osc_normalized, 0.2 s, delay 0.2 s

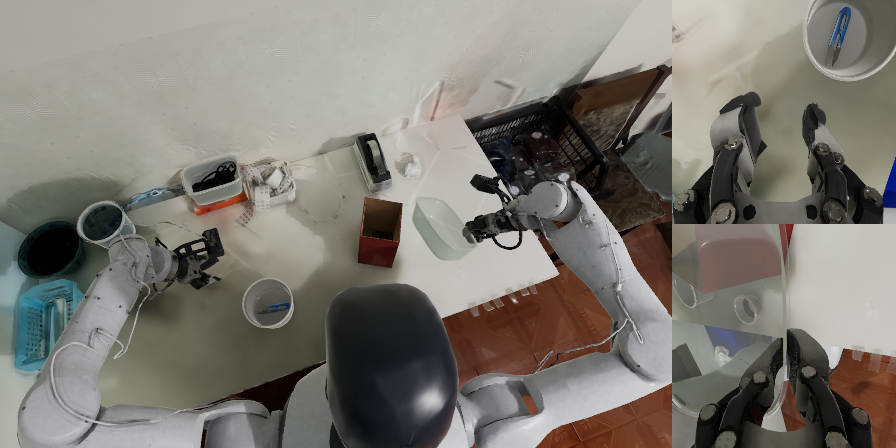R 422 -317 247, 15 53 -83, 6 -85 -53, 2. L 399 358 192, 15 -44 -88, -94 -33 0, 35. Camera 42 48 1188, 42 -3 -91, -9 -100 -1

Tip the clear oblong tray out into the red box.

[-0.008, -0.135, -0.311, -0.188, -0.181, 0.058, 1.00, 0.000, 0.000, 0.000, 0.000, 0.000, 0.000, 0.40]
